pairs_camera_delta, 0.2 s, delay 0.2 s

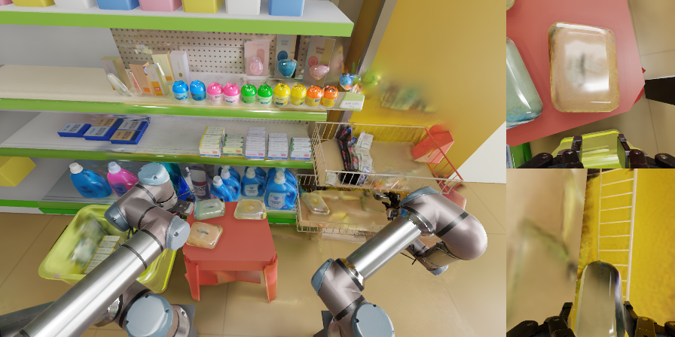R 775 173 1307, -7 -33 94, -4 -94 -34, 56. L -291 227 860, -2 69 72, -22 70 -68, 40. Camera 1320, 2 -69 -72

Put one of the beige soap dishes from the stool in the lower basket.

R: position x=+5 y=+10 z=+39 rotation rx=-0.4 ry=+0.5 rz=+0.6 grip=-40 | L: position x=+0 y=+0 z=+0 grip=-1
